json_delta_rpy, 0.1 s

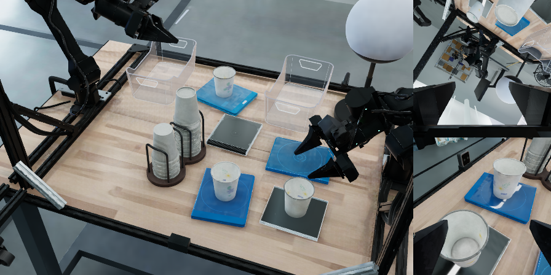R -152 -238 136, -48 71 -52, 83 56 0, 79. L -59 139 343, -1 -94 -34, 85 18 -50, 79. Camera -977 -293 917, 70 26 -66, 34 -94 0

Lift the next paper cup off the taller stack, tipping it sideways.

{"right": {"position": {"x": 2.4, "y": 9.3, "z": 2.4}, "rotation": {"roll": -0.1, "pitch": 0.0, "yaw": -1.0}, "grip": 1.00}, "left": {"position": {"x": -0.1, "y": 0.6, "z": -0.5}, "rotation": {"roll": 0.0, "pitch": 1.2, "yaw": 0.6}, "grip": 1.00}}
